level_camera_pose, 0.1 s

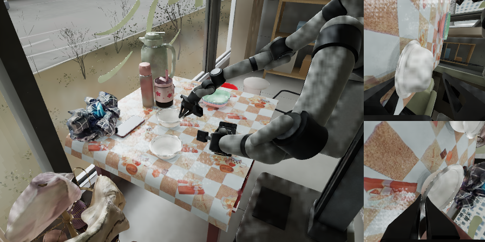R -4 631 917, -55 82 -17, -78 -58 -23, 7. L 188 618 749, 29 47 83, 14 -88 45, 85. Camera 673, 0 58 81, 100 0 0
R499658479445582483422442477007 L547654437529547583514412545085

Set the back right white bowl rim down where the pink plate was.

R500649482445582485421443477006 L545654433529547583515412545085
